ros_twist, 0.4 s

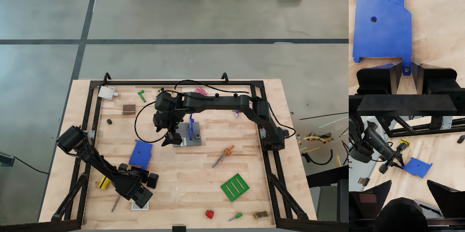R -5 79 157, -45 51 -74, 89 32 -32, 80. L -123 167 14, 46 -23 -86, -31 -95 8, 14. Camera -302 28 1027, 42 -1 -91, 0 -100 1

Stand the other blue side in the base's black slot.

right_twist: {linear: {x: 0.004, y: -0.010, z: 0.006}, angular: {x: -0.03, y: 0.01, z: -0.02}}
right_gripper: {position: 0.080}
left_twist: {linear: {x: -0.002, y: -0.001, z: 0.000}, angular: {x: 0.00, y: 0.01, z: -0.01}}
left_gripper: {position: 0.000}
